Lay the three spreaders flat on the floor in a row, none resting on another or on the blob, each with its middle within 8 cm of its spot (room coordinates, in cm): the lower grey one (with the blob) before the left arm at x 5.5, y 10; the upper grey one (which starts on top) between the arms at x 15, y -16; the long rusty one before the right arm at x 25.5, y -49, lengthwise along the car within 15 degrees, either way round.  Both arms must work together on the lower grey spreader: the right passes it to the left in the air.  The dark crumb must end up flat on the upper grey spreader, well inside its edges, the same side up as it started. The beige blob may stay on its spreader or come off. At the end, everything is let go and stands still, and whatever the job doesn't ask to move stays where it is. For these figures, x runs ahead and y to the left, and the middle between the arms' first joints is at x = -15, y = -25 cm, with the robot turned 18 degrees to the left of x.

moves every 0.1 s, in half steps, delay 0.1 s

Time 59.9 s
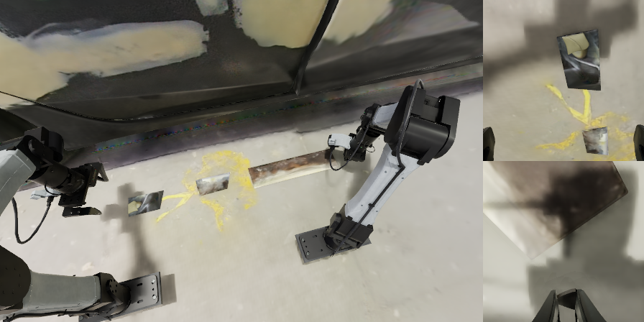C563 R594702348500600499528501596014 L397661297514599500493501600098

R333482470500482500500
R343480479504486499500
R346476488508488499500
R346478488510490500500
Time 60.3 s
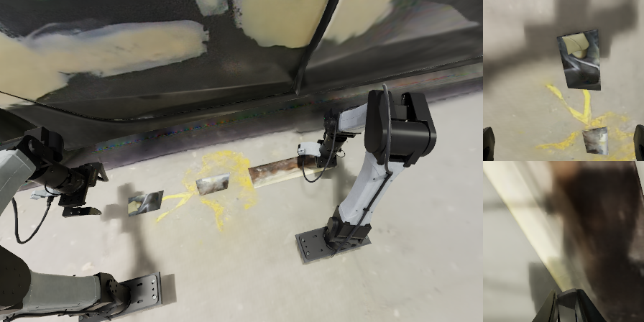C563 R569702343500600496514504599014 L397661297514599500493501600098

R345480484508492499500
R343480481508492501500
R343480481508492501500
R341482483506492503500
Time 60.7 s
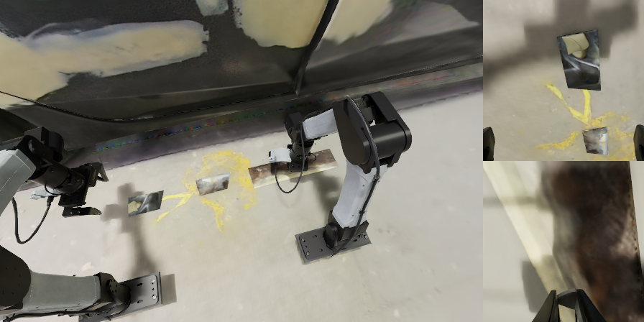C563 R543702338501600498500502600014 L397661297514599500493501600098

R338482487506492503500
R341490479502492500500
R345492468498492500500
R348492464496492497500
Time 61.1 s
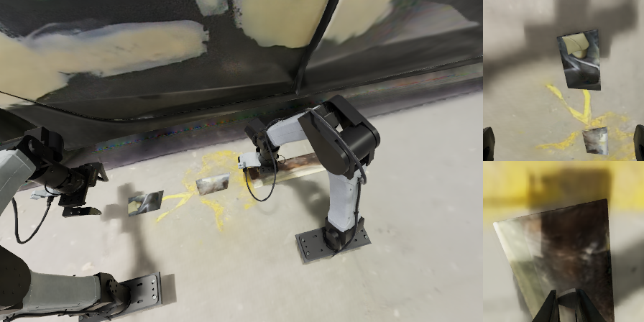C563 R515701336498600502488498599014 L397661297514599500493501600098

R350492464496492497500
R360490466496492497500
R372490466497490495500
R396492467495492495500
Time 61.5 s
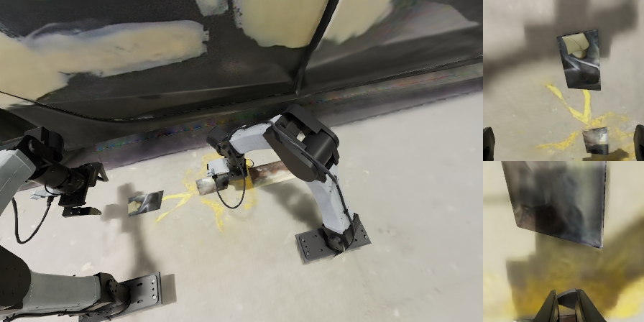C563 R488702332497600503478497597014 L397661297514599500493501600098

R412494470495494493500
R438506472495498493500
R451516476495502493500
R471518479495504493500
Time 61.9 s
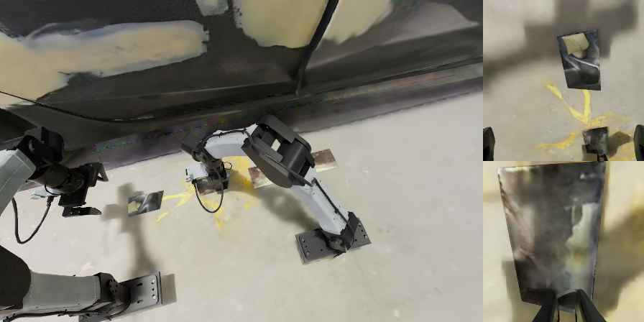C563 R474704329497600502473497596014 L397661297514599500493501600098

R480516485497504495500
R490510488
R491504491
R491502493
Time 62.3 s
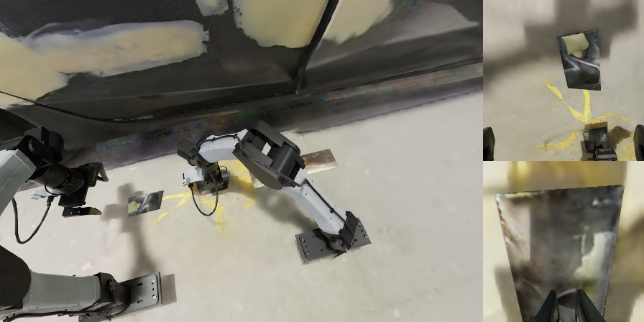C563 R473708328500600500474500596014 L397661297514599500493501600098

R489502494
R486498496
R486496496
R486492496
